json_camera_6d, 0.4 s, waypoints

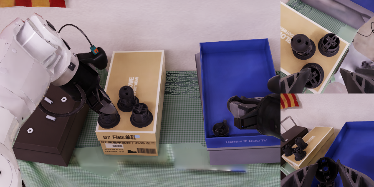R 199 25 881, -46 -22 86, 88 -21 42, 35. L -69 29 986, 55 47 69, 41 57 -71, 52. Camera 957, -14 -61 -78
{"right": {"position": [0.199, 0.025, 0.881], "rotation": [-0.084, -0.954, -0.289, 0.884, -0.205, 0.420], "gripper": 0.035}, "left": {"position": [-0.069, 0.029, 0.986], "rotation": [0.729, -0.675, -0.114, 0.414, 0.567, -0.713], "gripper": 0.052}}

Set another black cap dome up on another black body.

{"right": {"position": [0.183, 0.017, 0.868], "rotation": [-0.028, -0.878, -0.477, 0.759, -0.330, 0.562], "gripper": 0.025}, "left": {"position": [-0.041, 0.037, 0.954], "rotation": [0.545, -0.817, -0.186, 0.361, 0.429, -0.828], "gripper": 0.053}}
